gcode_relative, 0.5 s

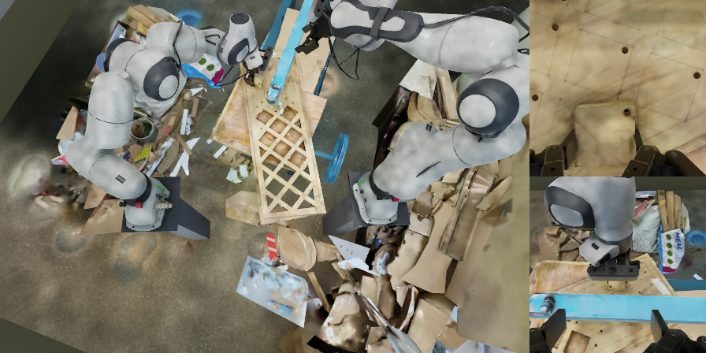R 473 -158 344, 22 60 -77, 94 -33 1, 88. L 536 17 32, -4 -10 -99, -94 34 0, 59. Camera -299 -22 1222, 29 0 -96, -2 -100 -1

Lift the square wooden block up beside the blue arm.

T2 G91 G1 X0.8 Y3.6 Z5.6 A-1.5 B0.7 C0.0 S87.8
